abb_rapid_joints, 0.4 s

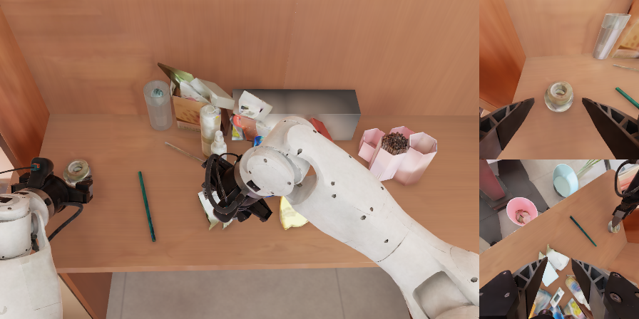R joints -38 -58 37 -102 -27 -1 81, 441 -7 108, 20 39 -90, 53 73 43, 40. L joints 78 -87 -112 -95 28 44 -44, 543 313 35, 80 -11 -59, -14 -99 -1, 80. Camera 3 -6 849, 59 -5 -81, -3 -100 4
T_ROB_R: MoveAbsJ [-38.2,-58.4,36.9,-102.2,-27.0,-1.0,81.3], vmax, fine, tool0;
T_ROB_R: g_MoveTo 40.5;
T_ROB_L: MoveAbsJ [78.5,-87.5,-112.1,-95.1,27.7,44.4,-43.6], vmax, fine, tool0;
T_ROB_L: g_MoveTo 79.6;

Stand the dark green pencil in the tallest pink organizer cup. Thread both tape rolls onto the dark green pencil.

T_ROB_R: MoveAbsJ [-27.5,-66.9,24.4,-93.7,-27.7,-10.7,82.0], vmax, fine, tool0;
T_ROB_R: g_MoveTo 40.0;
T_ROB_L: MoveAbsJ [77.9,-88.8,-113.3,-95.1,30.0,43.8,-45.2], vmax, fine, tool0;
